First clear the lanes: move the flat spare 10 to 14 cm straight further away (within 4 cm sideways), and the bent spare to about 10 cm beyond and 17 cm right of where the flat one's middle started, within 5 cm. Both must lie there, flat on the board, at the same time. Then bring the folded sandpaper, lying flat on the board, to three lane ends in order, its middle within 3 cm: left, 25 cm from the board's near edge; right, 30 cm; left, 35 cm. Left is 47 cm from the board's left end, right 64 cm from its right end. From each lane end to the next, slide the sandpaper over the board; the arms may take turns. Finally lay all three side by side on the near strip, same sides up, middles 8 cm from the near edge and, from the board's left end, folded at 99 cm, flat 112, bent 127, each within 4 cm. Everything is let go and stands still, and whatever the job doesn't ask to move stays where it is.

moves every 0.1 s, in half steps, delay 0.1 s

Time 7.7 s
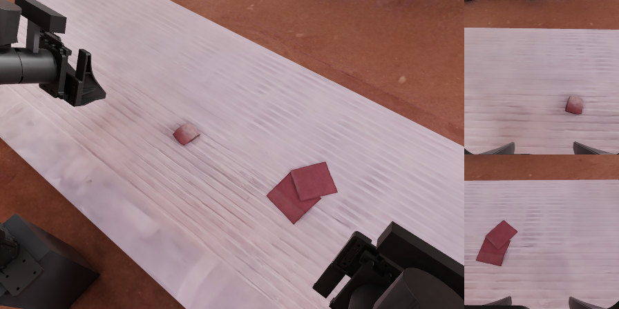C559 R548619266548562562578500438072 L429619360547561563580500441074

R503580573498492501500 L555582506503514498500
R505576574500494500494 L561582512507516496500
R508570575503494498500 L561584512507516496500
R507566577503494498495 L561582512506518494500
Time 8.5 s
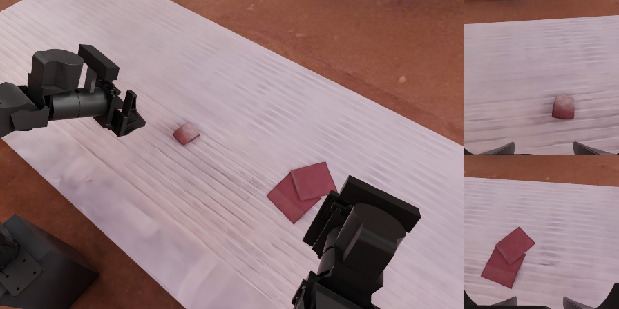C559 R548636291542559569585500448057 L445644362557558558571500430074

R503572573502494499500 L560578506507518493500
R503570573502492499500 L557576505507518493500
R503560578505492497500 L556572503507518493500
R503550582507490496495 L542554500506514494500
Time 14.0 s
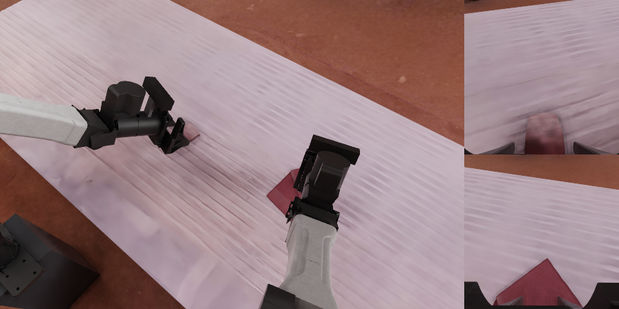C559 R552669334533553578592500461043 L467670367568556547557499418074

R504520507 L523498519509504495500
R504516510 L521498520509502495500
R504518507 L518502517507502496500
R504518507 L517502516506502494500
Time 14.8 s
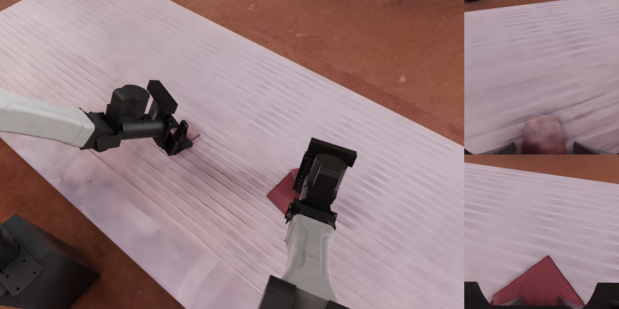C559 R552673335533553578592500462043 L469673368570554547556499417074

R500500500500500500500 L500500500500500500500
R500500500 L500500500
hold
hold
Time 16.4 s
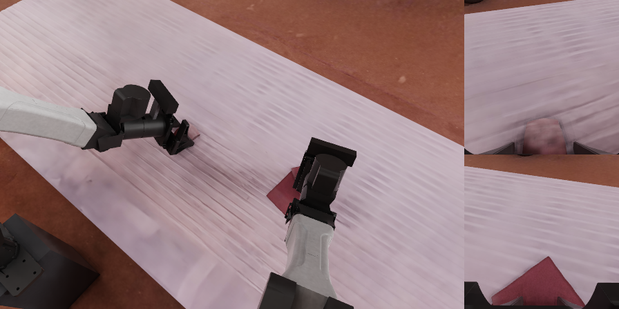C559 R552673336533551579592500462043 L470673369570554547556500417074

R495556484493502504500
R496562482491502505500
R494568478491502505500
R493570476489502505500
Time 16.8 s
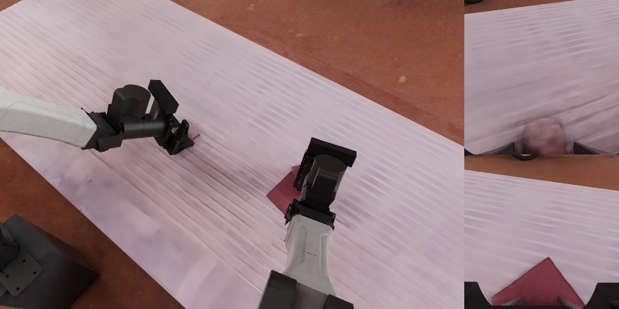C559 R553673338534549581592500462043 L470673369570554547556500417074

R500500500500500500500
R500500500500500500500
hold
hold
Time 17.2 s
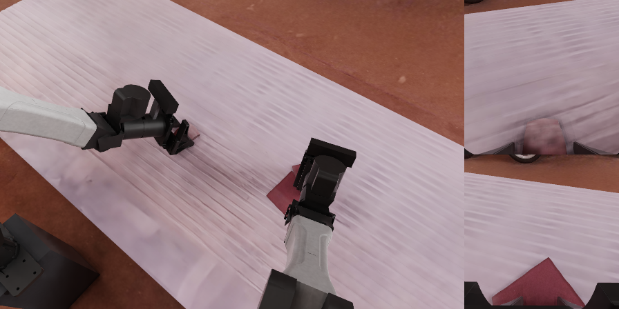C559 R553673338534547581592500462043 L470673369570554547556500417074

R499504498
R499524498 L502498503502500499500
R499542498498498501500 L503494505
R506546506500498500500 L503494505
R512550512500500500500 L503494505
R521554520500500500500 L503494505
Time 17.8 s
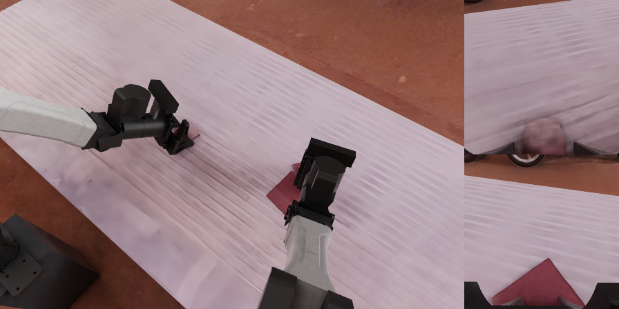C559 R554673340534544583593500462043 L470673369570554547556499417074

R529560524498502501500 L503496505
R538560531498502501500 L503494505
R544560534497502502500 L503494505
R552560536497504502500 L503496505
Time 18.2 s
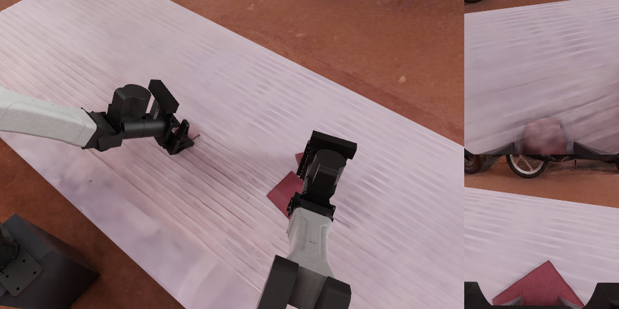C559 R557673349534537586593500463043 L470673369570554547556499417074

R559560535494506501500 L503496505
R556558527492506502500 L503496505
R553556522490506504500 L505496504
R544552511489506505500 L505496504
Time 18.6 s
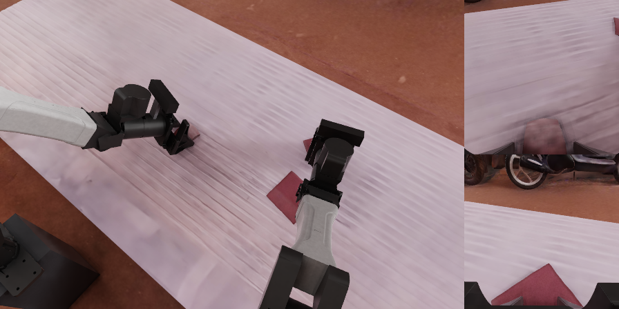C559 R563673359535531588593500463043 L470673369570554547556499417074

R539548507489506505500 L505494504
R528536492487504506500 L502496503
R521524485487504506500 L502498503
R517514478489504505500
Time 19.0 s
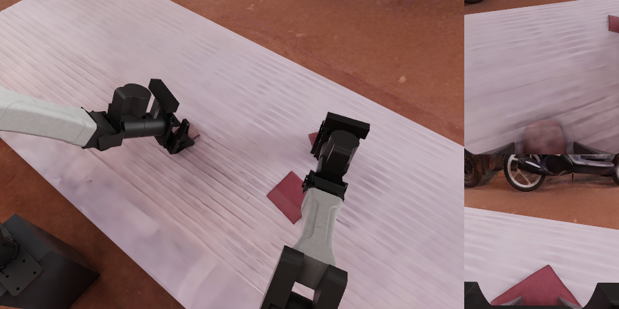C559 R568673364536530588593500462043 L470673369570554547556500417074

R518504480490504504500
R516492481490504504500
R516480481490504504500
R515456475492504502500
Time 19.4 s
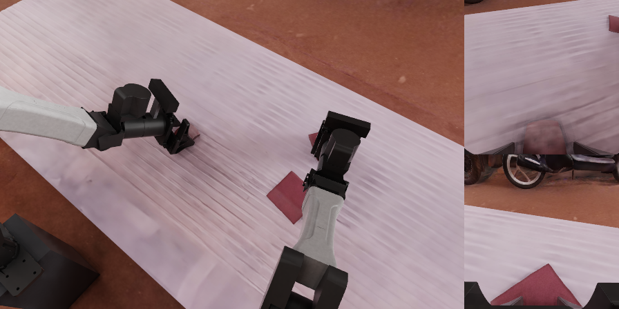C559 R568673364535532588593500462043 L470673369570554547556500417074

R513430471494504501500
R510406463
R507382461
R495384449500504500500
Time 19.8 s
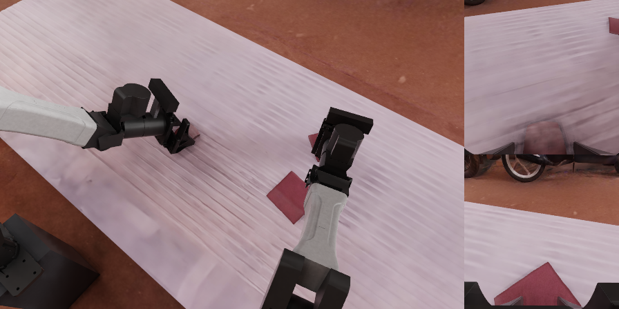C559 R567669361535538586593500462043 L470673369571553547556500417074

R485398437500502500500
R470432424496502500500
R463460420494500501500
R459472422494500501500
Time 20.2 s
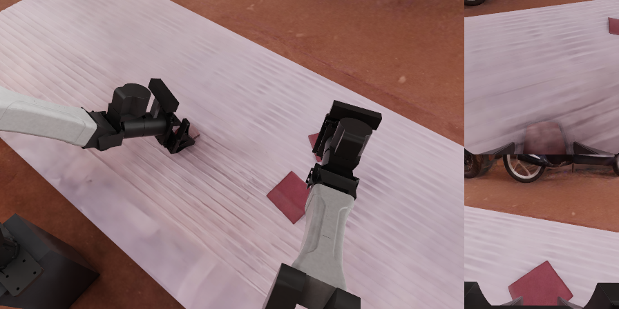C559 R562657352534541585593500462043 L470673369571553547556500417074

R457472426496498500500
R453462430500498500500
R449452435502498499500
R450448437503498498500
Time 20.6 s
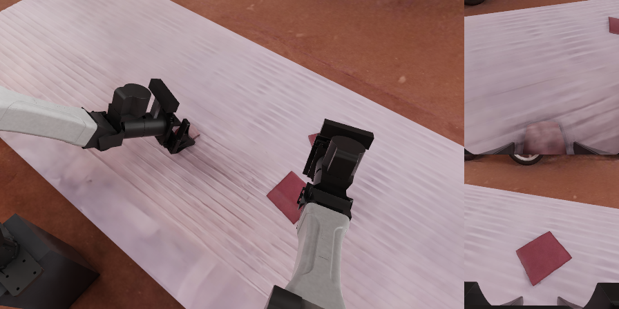C559 R555660338532550581593501463043 L470673369571553547556500417074

R450450437503498498500
R452458433502498499500
R453466430500498500500
R452470429499500498500
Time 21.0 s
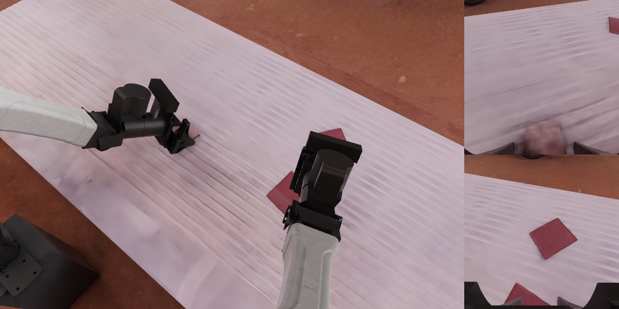C559 R546656327528553580594501466043 L470673369571553547556500417074

R451474427497500499500
R453478430496500500500
R460482435
R469488442496502500500
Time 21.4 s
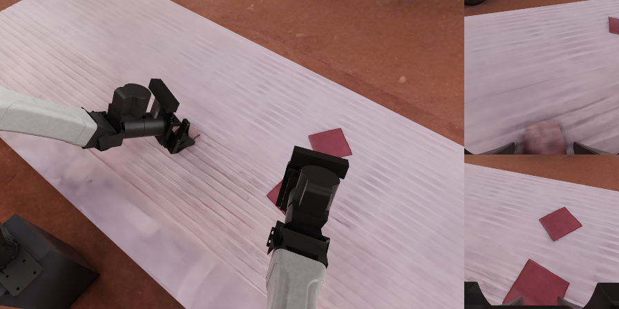C559 R537654317526555579595500469043 L470673369571553547556500417074

R483494457
R489504467
R492510472
R489514471498504501500
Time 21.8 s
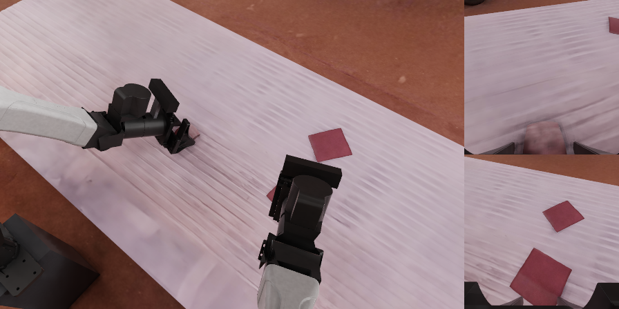C559 R533655312525557578595500470043 L470673369571553547556500417074

R492504479
R496494486506504499500
R497490488508504498500
R499492491508504498500
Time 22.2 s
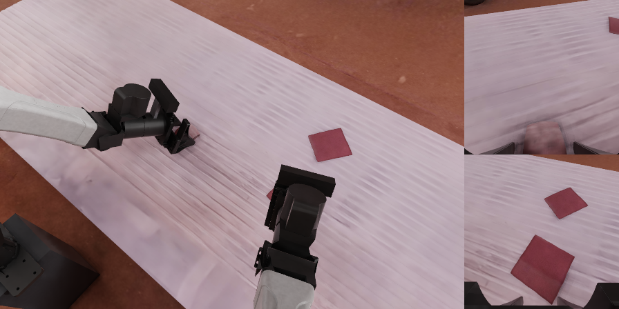C559 R532659308524561576595500470043 L470673369571553547556500417074

R501492495508504498500
R503488498510504496500
R503486498510506496500
R503486498508506498500
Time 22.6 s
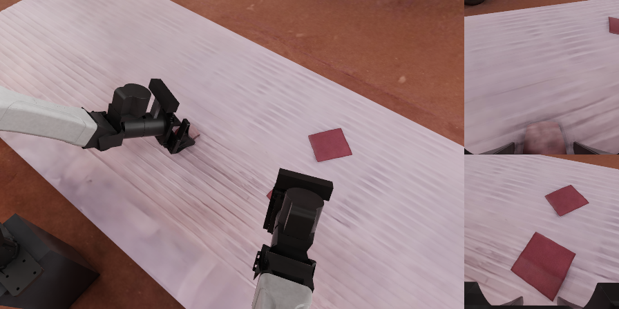C559 R531661308524560576595500470043 L470673369571553547556500417074

R503484498508504498500
R505484497508504498500
R505484497508504498500
R505486497506504499500
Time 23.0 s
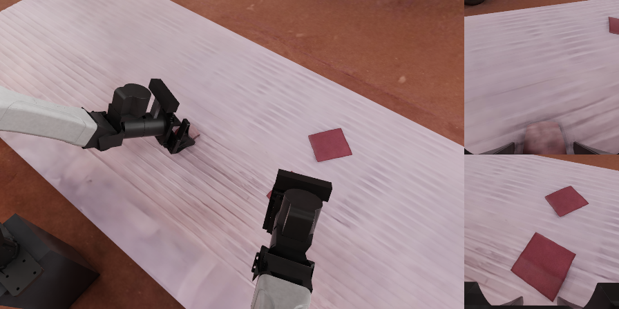C559 R531661308525560576595499470043 L470673369571553547556500417074

R504484500504504500500
R503488501
R502496499
hold
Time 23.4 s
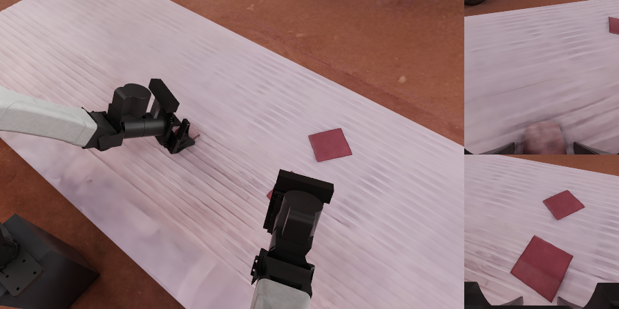C559 R531659308526558577595500468043 L470673369571553547556500417074

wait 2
R502504511 L502500499503502501500
R501508521
R502512541
R503516562
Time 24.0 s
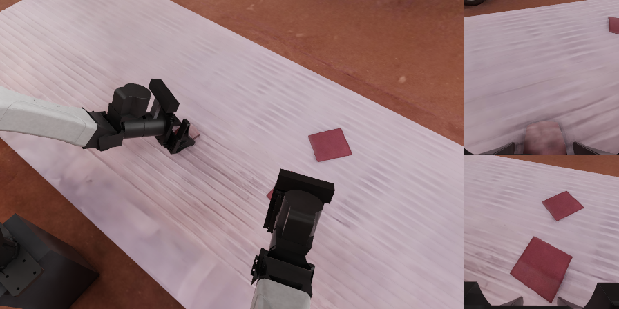C559 R532658308527557578595500468043 L470673369571553547555500417074

R502528576
R500538580
R500552566
R499562552
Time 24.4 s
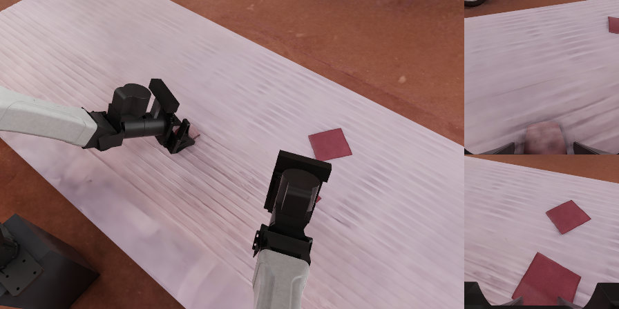C559 R532660320527556579595500468043 L470673369571553547555501417074

R499570529
R499568522
R499564517
R498562513
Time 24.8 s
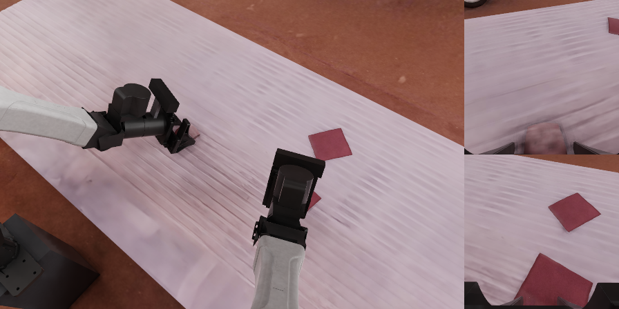C559 R533668324527558577595500468043 L470672370571552547555501417074

R495566508
R494572501
R504568500498498501500
R516558500
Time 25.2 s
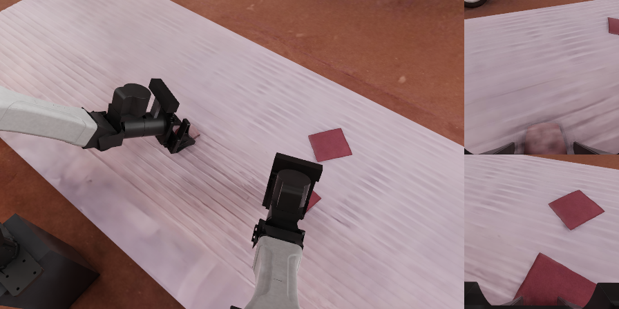C559 R533672325527556578595500467043 L470672370571552547555501417074

R535556495497500502500
R548558490494502501500
R571558485492504502500
R584560484491504501500
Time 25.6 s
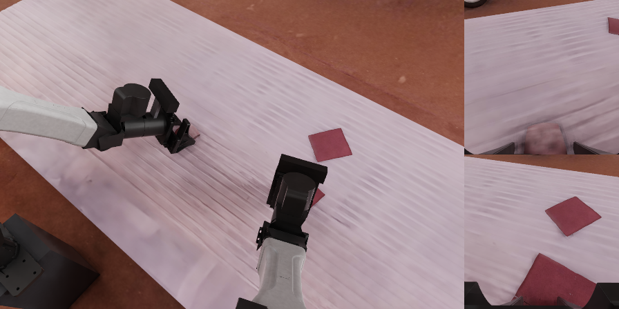C559 R537673327528551582594501467043 L470672370571552547555501417074

R594560485491504501500
R594560485491504501500
R589560485489504502500
R586560487489502502500
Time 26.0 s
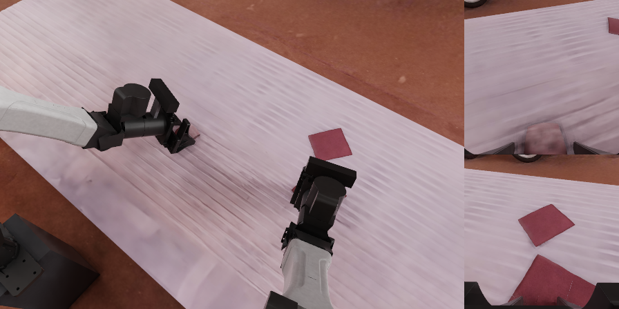C559 R552673327532547582593502462043 L470672370571552547555501417074

R586560487489502502500
R586560487489502502500
R584560488488502503500
R583558489488502503500
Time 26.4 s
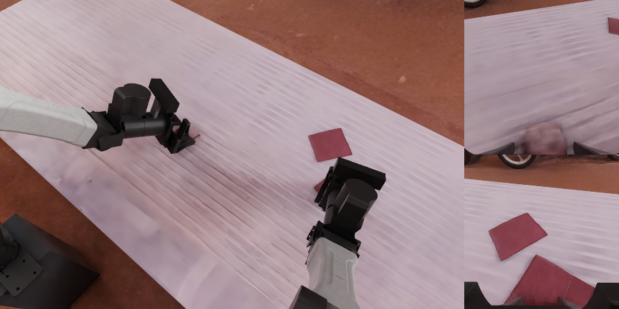C559 R565673328536544582591501459043 L470672370571552547555501417074

R581558490489502505500 L499502498500500500495
R581558490490502504500 L499500498500500500495
R580558493490502504500 L500500500500500500492
R580558493491500505500 L500498500502500499492
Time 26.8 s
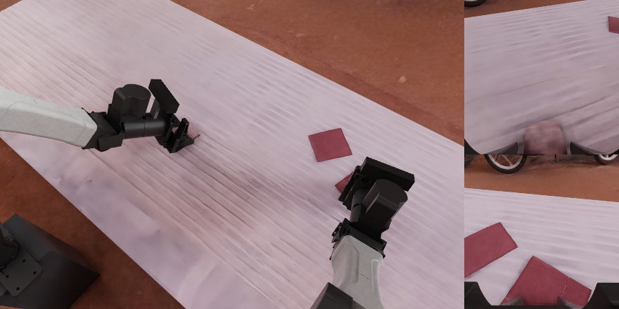C559 R579673329540542581589501455043 L470673369571553547555501417066

R579554494491500505500 L500498500502500499495
R576550494491500505500 L501498502500500500492
R564548494490500506500 L501496502500500500492
R553544495490500506500 L501496502500500500492
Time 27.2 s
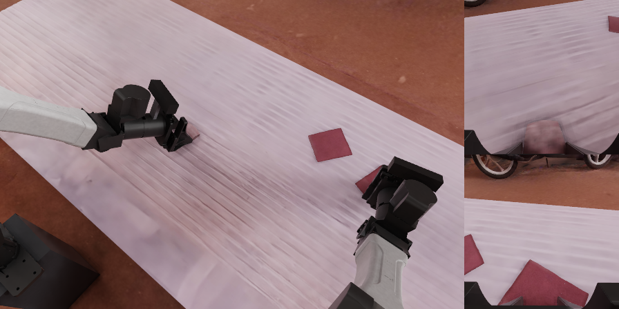C559 R596673330544539581588501452043 L470673369571553547555501417051

R533538496490498506500 L498496504502496499492
R518534496490496506500 L494494506503494501492
R506530494490494506500 L477492516503488501492
R501524495490494506500 L459490525503482501495
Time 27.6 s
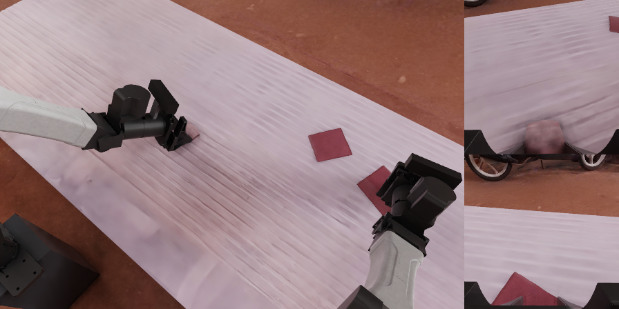C559 R602670330546538580587501450043 L470673369570553548556501417047

R499520494490494506500 L439490535503480501495
R499514491490496506500 L419490545501476502506
R498492489491496505500 L406492553501472502500
R499470487493496504500 L405494551501472502500
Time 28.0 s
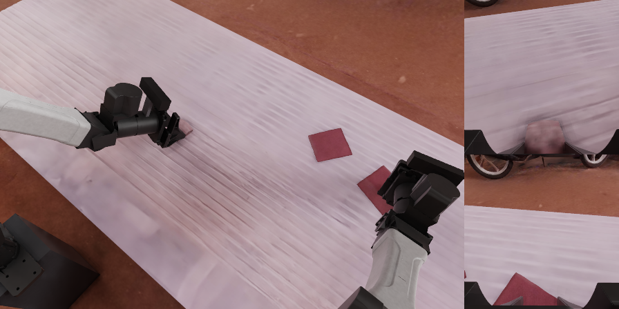C559 R602670330544541580587501451043 L463673374567552553561502421047

R497440483496496500500 L409494546501474502500
R496406482 L410496545501476502500
R484390474501498497500 L409498546499476503500
R471394464 L408498545499478503500
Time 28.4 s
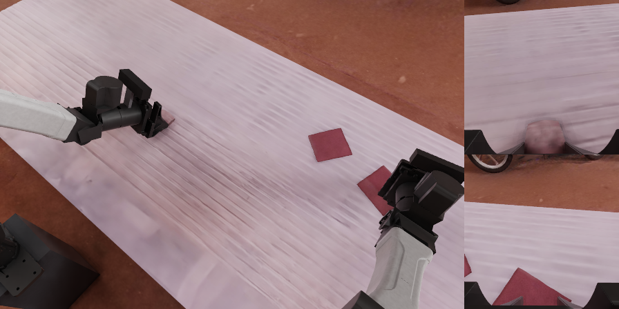C559 R600668328543545578587502451043 L452673381561551561570502428047

R451434450497502499500 L408500542499478503500
R437480443492504502500 L410502536499480503500
R431510441490504506506 L411504535499482503500
R430514447491504505506 L411504535498482504500
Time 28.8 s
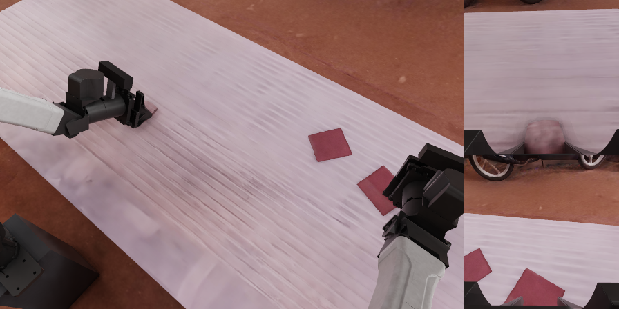C559 R594652320545543578586501450044 L437673390552550569579502439047

R430500454497504502508 L409506535498482504500
R433482456499506498500 L411508535496482505500
R437470459502506496506 L413508534496482505500
R440468459504508495500 L416508535495482503500
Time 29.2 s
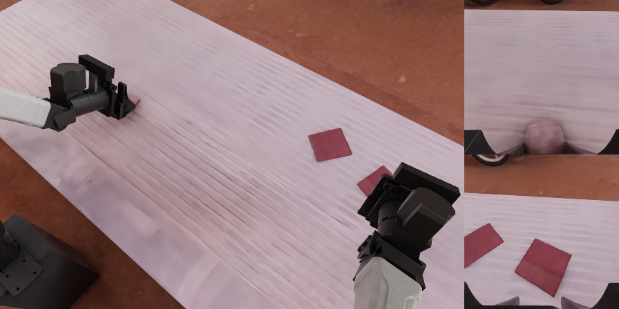C559 R581655310545550574585501448053 L423673398544550575585503448047

R438476456502508496507 L416508539495482503500
R437484454502508499500 L417508541495482503500
R437490454498508501507 L420508542495482503500
R438492451498508501500 L422508541495482503500
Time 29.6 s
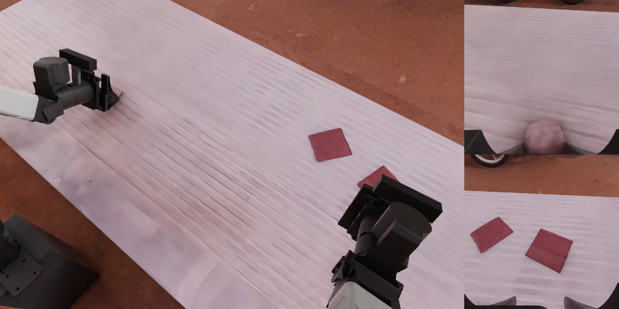C559 R570652302548549573584501445060 L410673404535550579591503458047

R438492451498508501506 L422508541494484501500
R435494448498508501500 L420508542494484501500
R434496449497508502506 L419508540494482501500
R434498449495508503500 L421508539496482500500
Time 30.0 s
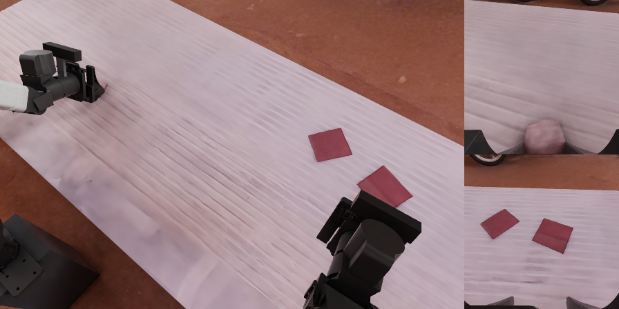C559 R559650294550550571582500442066 L397673412526550583595503468047

R435512448493508504506 L422508538496484500500
R438528444491510505500 L422508541494482501500
R458534458491508505500 L446508526493488500500
R476544472491506505500 L451508523493490500500
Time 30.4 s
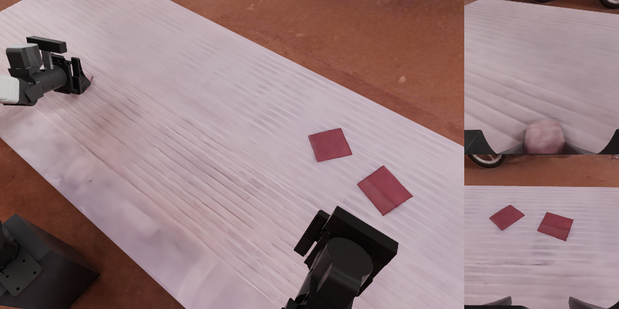C559 R549649287552549570580500440072 L385673419518549585597503477047

R492542486493504504500 L455508518493490500500
R494542490495502503500 L454508524495490499500
R495532496 L461508517495492499500
R497522502 L467506511495494499500
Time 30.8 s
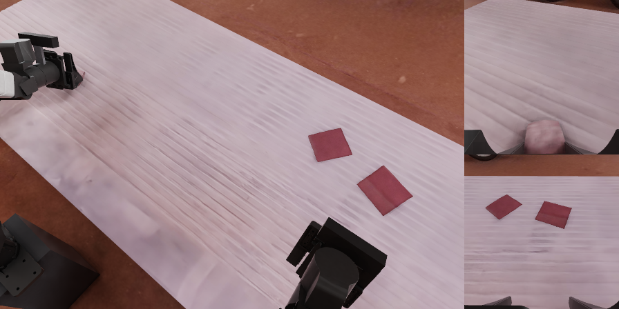C559 R547653283553552567579500438072 L378673423514550586598503482047

R499516505 L475506508495496499500
R498516504 L476504510493496497500
R497518502 L476504510493498497500
R497520502 L477502509493498497500
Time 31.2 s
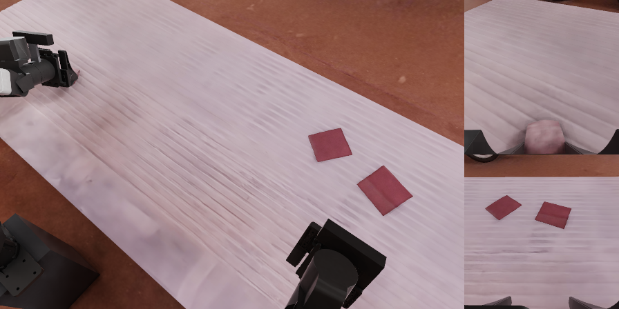C559 R547653284553551568579500438072 L375673424512550586599503485047

R497520502 L482504509
R497518499 L486500508
R499510498 L486498508
L488498507
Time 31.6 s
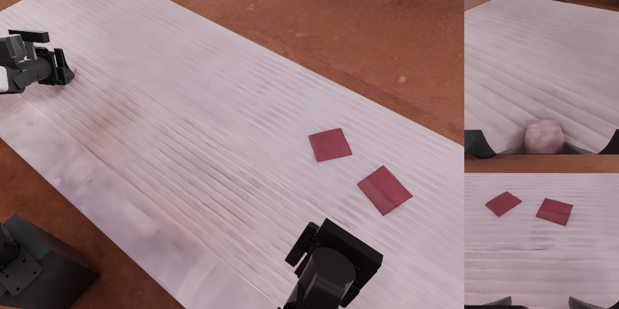C559 R547655284552552567579500439072 L371673426511551585599502486047

L491498505
L496498505
hold
hold
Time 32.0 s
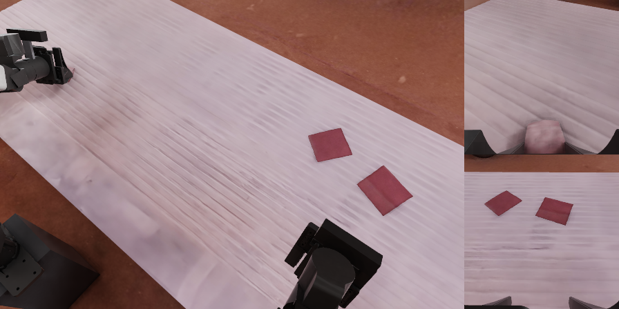C559 R546656284552553567579500439072 L370673426511552585599502486047

L499498503
hold
hold
hold
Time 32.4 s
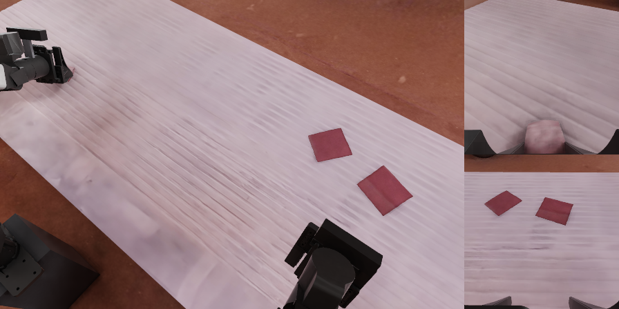C559 R546656284552553567579500439072 L370672427512552585599501486047

hold
hold
hold
L510494494501504497500
L520490487501508495500
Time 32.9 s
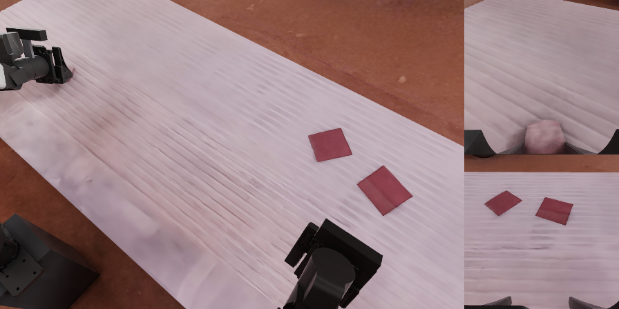C559 R546656284552553567579500439072 L370673427512553584599501485047

L541486471501510495500
L557480456500512496500
L573478444501512497500
L586480438501512497500
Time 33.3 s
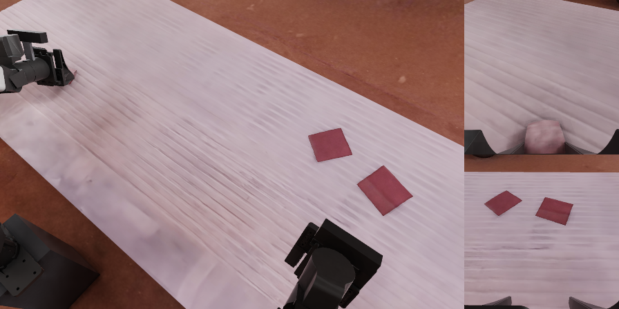C559 R546656284552553567579500439072 L373673423516553583598499482047

L590478440503510498500
L582478443505506497500
L574480445505504497500
L570480446505502497500
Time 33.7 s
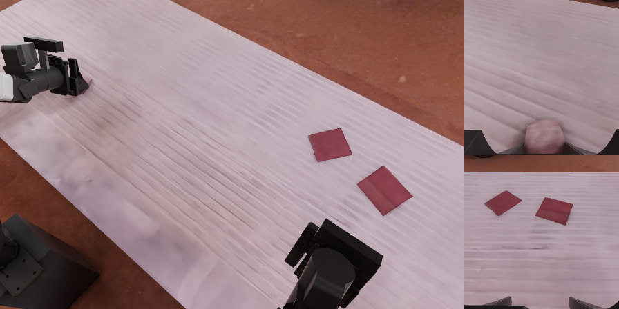C559 R546656284552553567579500439072 L386673415522554581597499474047

L570480446505502497500
L572480445505502497500
L572480445507502496500
L572480445507502496500
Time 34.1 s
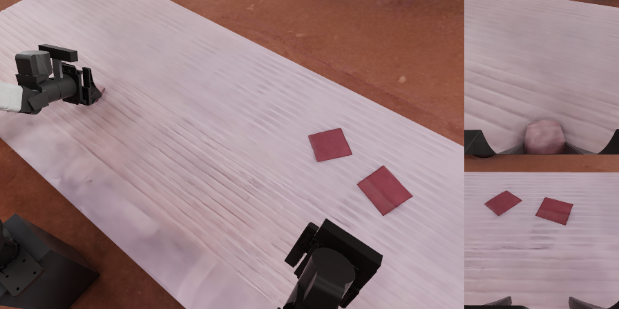C559 R546656284552553567579500439072 L397673407526555580595499469047

L570480446507502496500
L568480447505500497500
L568480447505500497500
L567482445507500496500
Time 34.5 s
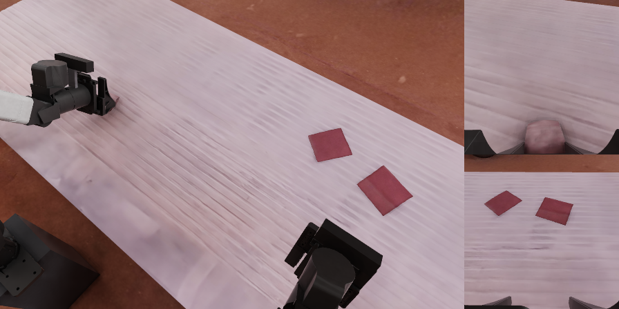C559 R546656284552553567579500439072 L410673398530555578593500464047

L565482446507500496500
L564482447507500496500
L564484447506500494500
L564484444506500494500
